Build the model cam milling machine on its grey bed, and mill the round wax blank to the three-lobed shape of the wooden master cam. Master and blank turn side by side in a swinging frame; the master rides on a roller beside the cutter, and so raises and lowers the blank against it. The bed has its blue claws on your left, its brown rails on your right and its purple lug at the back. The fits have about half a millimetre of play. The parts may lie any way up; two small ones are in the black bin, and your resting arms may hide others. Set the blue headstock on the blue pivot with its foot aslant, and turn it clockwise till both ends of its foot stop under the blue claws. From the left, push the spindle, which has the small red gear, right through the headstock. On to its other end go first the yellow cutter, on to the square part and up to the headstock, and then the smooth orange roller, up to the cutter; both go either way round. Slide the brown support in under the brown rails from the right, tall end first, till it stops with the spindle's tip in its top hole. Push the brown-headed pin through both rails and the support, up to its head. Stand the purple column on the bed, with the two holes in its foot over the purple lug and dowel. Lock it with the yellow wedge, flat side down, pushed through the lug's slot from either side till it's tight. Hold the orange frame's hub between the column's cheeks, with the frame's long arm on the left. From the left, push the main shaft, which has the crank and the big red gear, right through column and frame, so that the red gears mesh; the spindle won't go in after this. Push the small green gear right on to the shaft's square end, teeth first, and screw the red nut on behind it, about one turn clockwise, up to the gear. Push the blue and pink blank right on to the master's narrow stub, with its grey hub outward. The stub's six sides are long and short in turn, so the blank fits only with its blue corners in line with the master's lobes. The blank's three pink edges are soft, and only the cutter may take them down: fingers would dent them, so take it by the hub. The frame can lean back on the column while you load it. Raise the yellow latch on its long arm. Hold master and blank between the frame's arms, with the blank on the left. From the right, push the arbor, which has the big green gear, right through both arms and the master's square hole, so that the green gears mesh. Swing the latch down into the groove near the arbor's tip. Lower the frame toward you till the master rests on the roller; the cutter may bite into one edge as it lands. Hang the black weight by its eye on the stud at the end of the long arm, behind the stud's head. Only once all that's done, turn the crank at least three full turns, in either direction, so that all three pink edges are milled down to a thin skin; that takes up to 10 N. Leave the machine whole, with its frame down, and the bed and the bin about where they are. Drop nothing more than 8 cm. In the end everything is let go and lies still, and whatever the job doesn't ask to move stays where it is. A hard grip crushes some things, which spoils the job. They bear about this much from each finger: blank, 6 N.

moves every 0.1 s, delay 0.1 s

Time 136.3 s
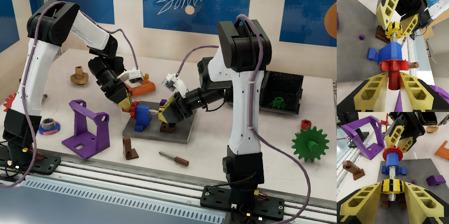C531 R490675532415550514520507598043 L469673536559551438487430430020

R489495503
R490495503
R491495503
R491495502
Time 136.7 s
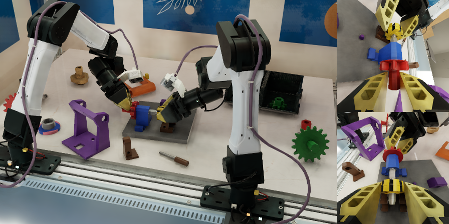C531 R489674533414550514520507598043 L469673536559551438487430430020

R491495502
R491495503
R491494502503499501490
R491494503503499501490
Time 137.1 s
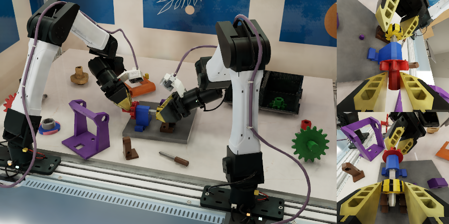C531 R489674533414550514520507598043 L469673536559551438487430430020

R491494502503499500490
R491494502503499501490
R491494503503499501490
R490494503503499501490
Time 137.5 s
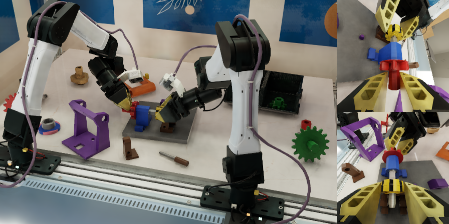C531 R488674533414550514520507598043 L469673536559551438487430430020

R490494503503498501490
R491494502503499501490
R493494502
R493494502
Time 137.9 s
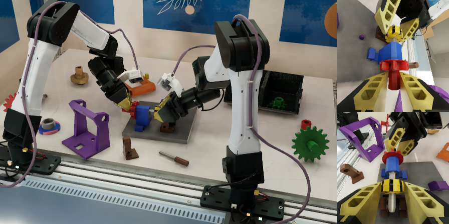C531 R487674533414550514520507598043 L469673536559551438487430430020

R491493502503499501490
R489493503503498501490
R488492503503498502490
R487492503503498502490
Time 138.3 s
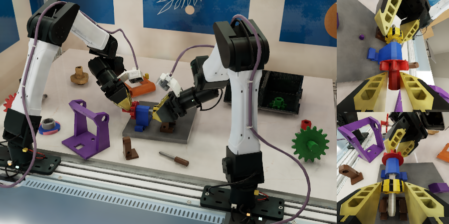C531 R486674533415550514519506598043 L469673536559551438487430430020

R488492503503499502490
R488492503503499502490
R489492503502499503490
R489492503502498503490
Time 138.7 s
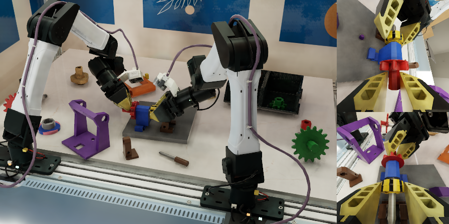C531 R484674534415550514519505598043 L469673536559551438487430430020

R489491503502498503490
R491491502502498502490
R492491502503499502490
R490489502504498503490
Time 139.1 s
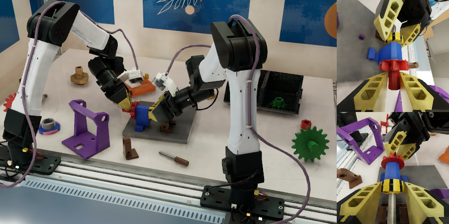C531 R483674534415550514520506598043 L469673536559551438487430430020

R488487502505497504490
R486485502506496505490
R484483502507495506490
R484483502507495505490
R484483502507495505490
R486485502506496505490
R488487502505496504490
R490489502505497503490
R492492502504498502490
R494494502503499501490
R496496502502499500490
R498498502501500500490
R499499502501501499490
R499499502
R499499502
R499499502
R499499502
R499499502
R499499502
R499499502
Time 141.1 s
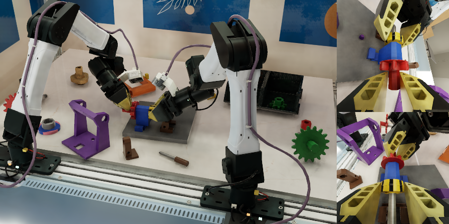C531 R483674534415550514520507598043 L469673536559551438487430430020

R499499502
R500500501501500500522
R500500500500500500522
R500500500500500500519
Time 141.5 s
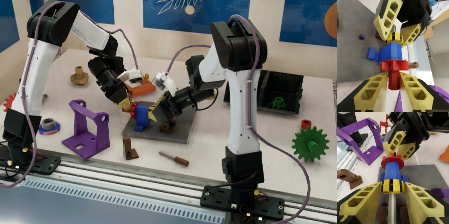C531 R482674533415550513519508598063 L469673536559551438487430430020

R504500502
R506500504
R506500504
R506500504
R504500503
R504500503
R504500503
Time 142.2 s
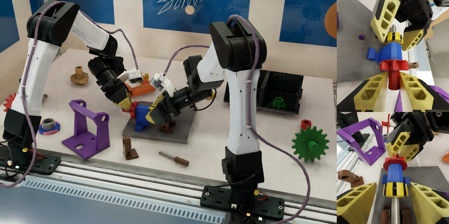C531 R482674533415550512519508598063 L469673536559551438487430430020

R503500502
hold
hold
hold
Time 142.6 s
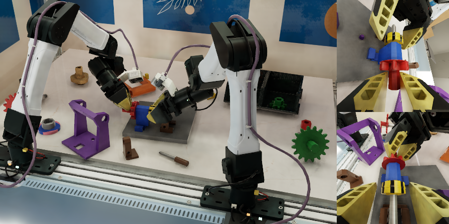C531 R483674534415550513520508598063 L469673536559551438487430430020

R510485502504499500487
R519470504507499501487
R521448506508499501492
R516428507509497501500
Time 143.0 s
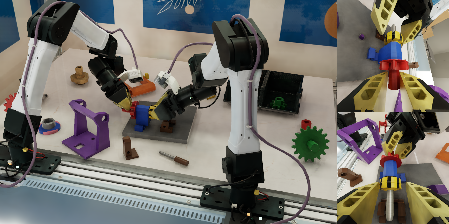C531 R487671535415551515521507597051 L469673536559551438487430430020

R508414507509497501500
R502416497505496501500
R500428482498496500500
R501435475494497500500
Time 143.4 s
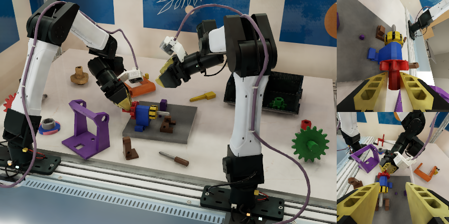C531 R489645542414547522521494598051 L469673536559551438487430430020

R505439472491500499500
R507440470488503498500
R511461481483508498500
R514483492478512498500
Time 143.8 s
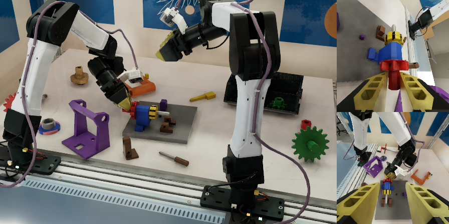C531 R490621539414547521522497597051 L469673536559551438487430430020

R517508504473516497500
R517521513471518496500
R516528519471519496500
R517530521471520496500
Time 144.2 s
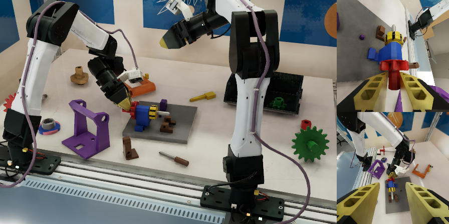C531 R494622543418552522536518592051 L469673536559551438487430430020

R518524520474520496500
R519519519476520496500
R519518518477520497500
R519519517477520497500
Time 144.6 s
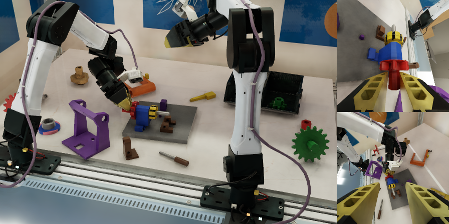C531 R499626550423558525552535578051 L469673536559551438487430430020

R520521517477521497500
R520521516477521497500
R521521516477521498500
R521521515477521498500
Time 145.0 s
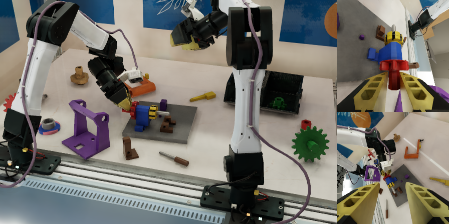C531 R504629556428563528565548559051 L469673536559551438487430430020

R522522515478521498500
R522523514478521498500
R522523513478522498500
R523523513478522498500
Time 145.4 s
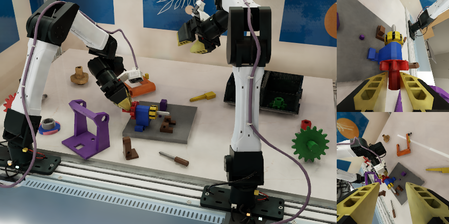C531 R510633562433567530573558536051 L469673536559551438487430430020

R523523512478522498500
R524523512479522498500
R524524510479522498500
R525525509479522498500
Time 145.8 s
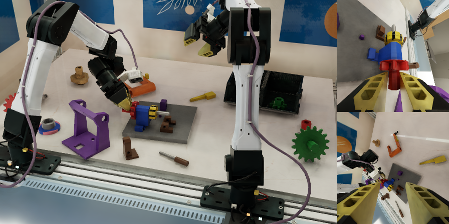C531 R516637567438572531578562510051 L469673536559551438487430430020

R525526509479523498500
R525526509479523498500
R526526508479523498500
R526526507479523498500
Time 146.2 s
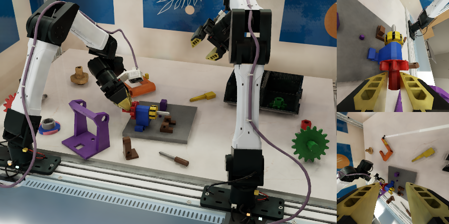C531 R522641571443576532577563487051 L469673536559551438487430430020

R527527505479523498500
R527528504479524498500
R527528503480524498500
R527528502480524498500
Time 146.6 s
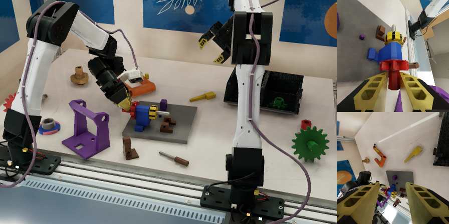C531 R529645575449580532570560462051 L469673536559551438487430430020

R527528502480524498500
R528528502480524498500
R528529500480524498500
R528530498480524498500
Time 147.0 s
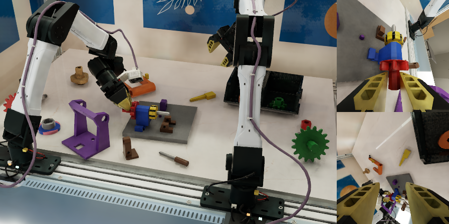C531 R536650579455583532558555440051 L469673536559551438487430430020

R528530496480524498500
R528530496480525497500
R528530495480525497500
R528530494480525497500
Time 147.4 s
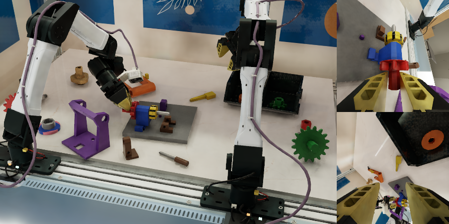C531 R545656581462587530540545420051 L469673536559551438487430430020

R529531493481525498500
R529531491481525498500
R522526490484518497500
R520524490485517497500
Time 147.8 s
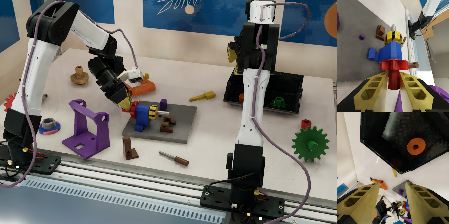C531 R553661582467590528520536409051 L469673536559551438487430430020

R517523490485516497500
R518524490485516497500
R515522489487512497500
R514522487487511497500
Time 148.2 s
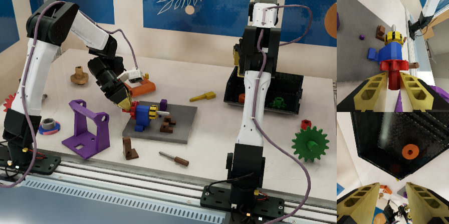C531 R556664582470591527508530405051 L469673536559551438487430430020

R512520487488510497500
R512522487487509497500
R513523488487509497500
R513523488487509497500
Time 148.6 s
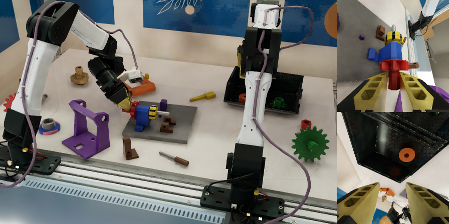C531 R559665582471592526500527404051 L469673536559551438487430430020

R513522486487509497500
R510519486489507497500
R508517487490505497500
R506516487491503497500
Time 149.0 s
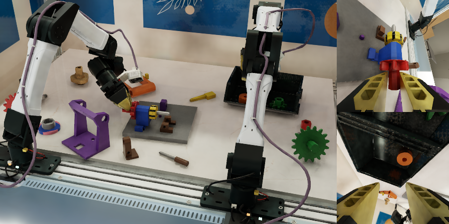C531 R561666582473593525494524403051 L469673536559551438487430430020

R505516487491502497500
R504516487491502497500
R504516487491502497500
R504514488492501497500
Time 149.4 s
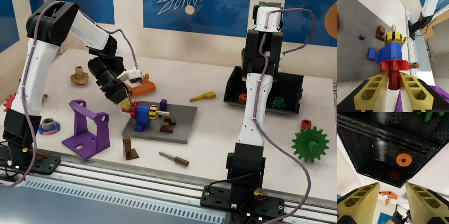C531 R561668581474594523493522403051 L469673536559551438487430430020

R502510491494501498500
R501508494496500499500
R500506496
R499504499
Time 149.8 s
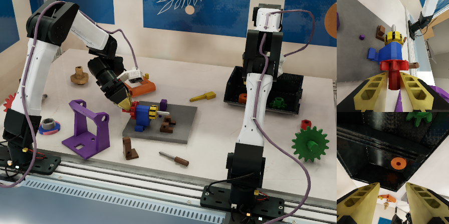C531 R562670579476595519493518402051 L469673536559551438487430430020

R499502500
hold
R499497502
R499497502
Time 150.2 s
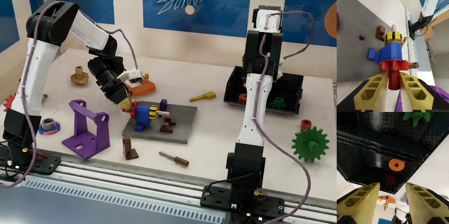C531 R562671578476596517493516401051 L469673536559551438487430430020

R499497502
R499497502
R499497502
R499497502
R499497502
R500497502
R500497502
R500497502
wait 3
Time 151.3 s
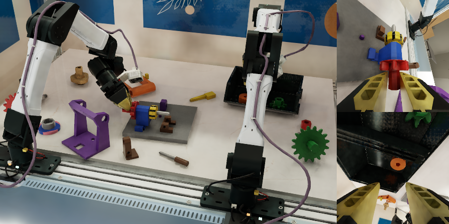C531 R562670579476595518493517402051 L469673536559551438487430430020

R499502499
R503506498497504500500
R506509497496507501500
R507511496495509501500
R508510496495509501500
R508511495494508501500
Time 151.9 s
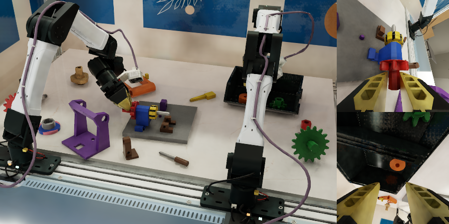C531 R563671579476596518488515402051 L469673536559551438487430430020

R509513494494508501500
R509513494494508501500
R508511493494509501500
R507510493494507501500
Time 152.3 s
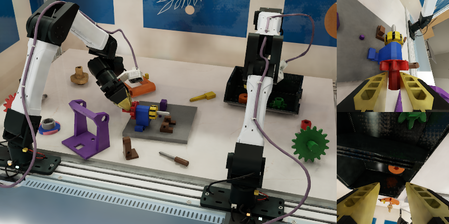C531 R564673579476596516483512402051 L469673536559551438487430430020

R505510493495505501500
R505508494496504501500
R505505495497503500500
R505504495497503500500
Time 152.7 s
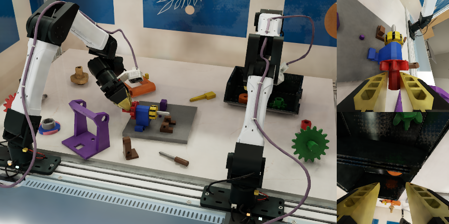C531 R564675578476596514480510402051 L469673536559551438487430430020

R504504495497503500500
R504504495497502500500
R502504496
R501504497
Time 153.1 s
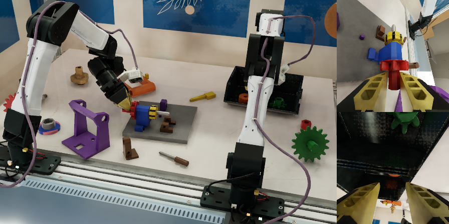C531 R565675577476596514478508403051 L469673536559551438487430430020

R500503498
hold
hold
R500498501
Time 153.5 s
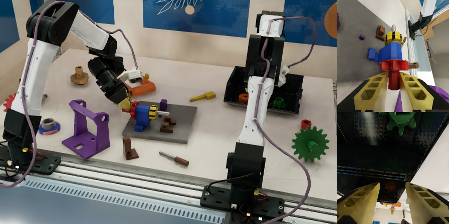C531 R565676577476596512478506403051 L469673536559551438487430430020

R500498501
R500498501
R500498501
R500498502
R500498502
R500498501
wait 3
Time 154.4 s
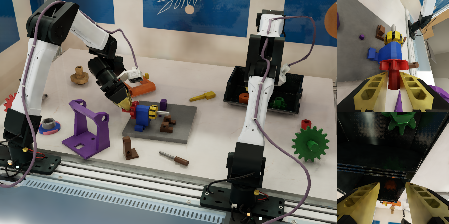C531 R565676577476596512478507403051 L469673536559551438487430430020

R502486501505495497539
R504472502510491495539
R507463501513487492521
R510450503517484490500
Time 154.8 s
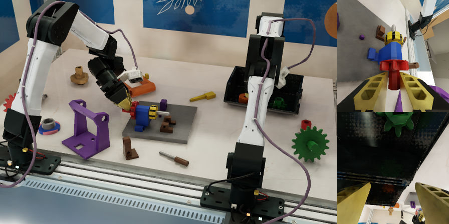C531 R565678575476597509481505402089 L469673536559551438487430430020

R513442503520481487500
R515444501519479486500
R515450497517477485500
R515453496516477485500
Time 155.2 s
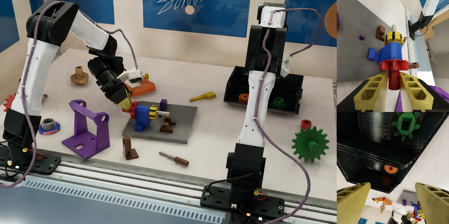C531 R568666573483597517501517402089 L469673536559551438487430430020

R514454494515476484500
R514452494516476484500
R514451493516476483500
R514452492516476482500
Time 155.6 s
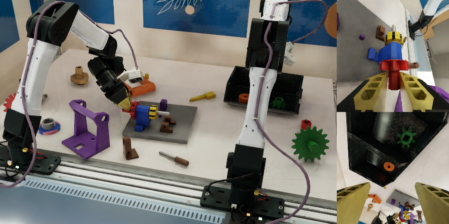C531 R570660569488597519521521405089 L469673536559551438487430430020

R514453492515476482500
R513454492515476481500
R513455491514476481500
R513456489513476481500
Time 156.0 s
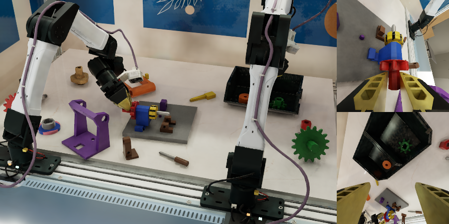C531 R573651563496597524546523415089 L469673536559551438487430430020

R513455489513476480500
R513456488513476480500
R512457487512476480500
R512458487512477479500
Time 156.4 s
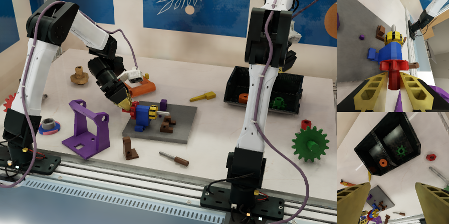C531 R575644557503596528567519428089 L469673536559551438487430430020

R511459486511477479500
R511460485511477479500
R510464490510480481500
R509469494509484484500
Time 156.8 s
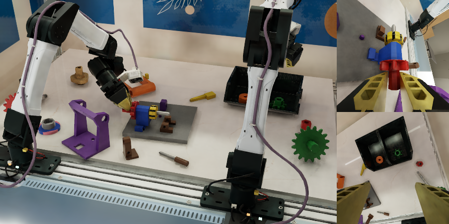C531 R577639551509594532581512442089 L469673536559551438487430430020

R508473498508488486500
R507477499508490488500
R507478498507491489500
R507477497507491490500
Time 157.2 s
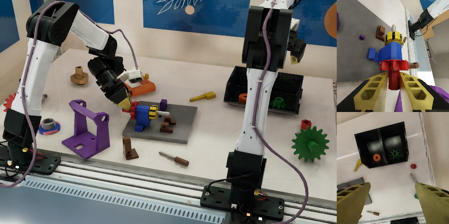C531 R578637548513594532588504453089 L469673536559551438487430430020

R507477498508493491500
R506478499508495493500
R504479502508497494500
R504478504509498494500
